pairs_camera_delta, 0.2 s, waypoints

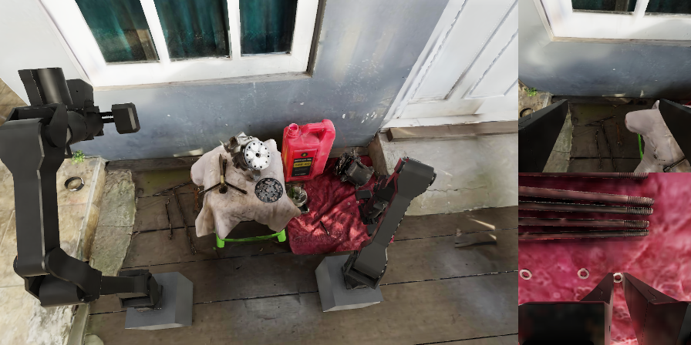R 428 194 1112, 0 53 85, 9 84 -53, 7. L -358 -130 638, -6 -33 94, 99 -11 3, 86. Camera 762, -2 -52 -85

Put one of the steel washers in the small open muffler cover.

R: position x=+0 y=+1 z=-2 rotation rx=-0.9 ry=+0.1 rz=+0.2 grip=-5 | L: position x=+0 y=+0 z=+0
